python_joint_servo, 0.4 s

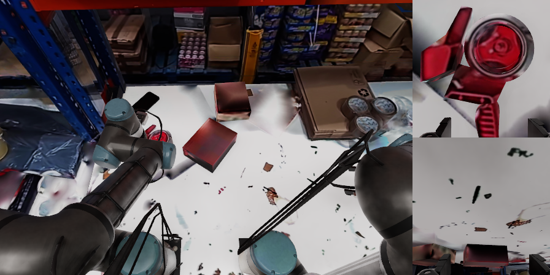R joints -150 -106 -110 -97 134 -143, 233 -484 139, 36 77 -53, -91 42 0, 87. L joints 79 -99 137 -133 -90 186, 384 238 87, 9 -2 -100, -29 -96 -1, 87. Camera -103 -7 950, 54 0 -84, -2 -100 -1
right.servo_j([-2.624, -1.841, -1.914, -1.698, 2.338, -2.492])
right.gripper.move(0.087)
left.servo_j([1.370, -1.733, 2.397, -2.326, -1.574, 3.239])
left.gripper.move(0.087)

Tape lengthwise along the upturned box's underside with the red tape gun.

right.gripper.move(0.088)
left.servo_j([1.369, -1.649, 2.420, -2.431, -1.575, 3.238])
left.gripper.move(0.088)
